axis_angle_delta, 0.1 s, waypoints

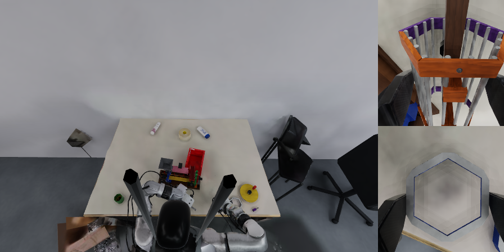R 223 -232 37, 45 23 -86, 46 -89 1, 72. L 230 26 58, 7 14 -99, -88 47 1, 67. Camera -49 -47 1061, 65 3 -76, 6 -100 1

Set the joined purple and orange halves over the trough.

right position: 0.0 0.0 0.0; rotation: 0.90 0.09 0.43 0.7; gripper: 3.1
left position: 0.2 -0.4 0.9; rotation: -0.34 0.49 -0.80 18.5; gripper: 2.7
